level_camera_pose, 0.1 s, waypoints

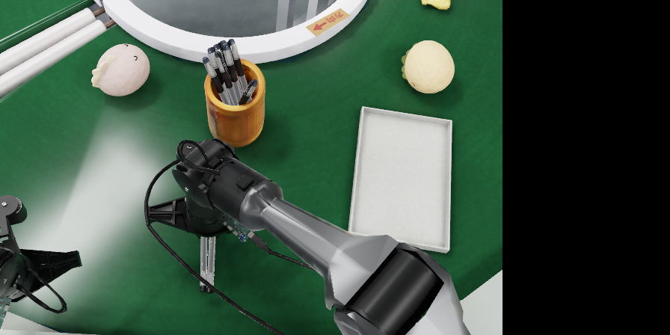R -49 811 306, -5 100 4, -100 -5 -1, 22. L -294 774 221, -12 97 23, -95 -5 -29, 9. Camera 850, 2 89 45, 100 -2 0
R488703326495600504400495499022 L426693305488597523405495471009

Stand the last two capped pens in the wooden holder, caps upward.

R478669339471591529405476481018 L426694305488596524404495472009
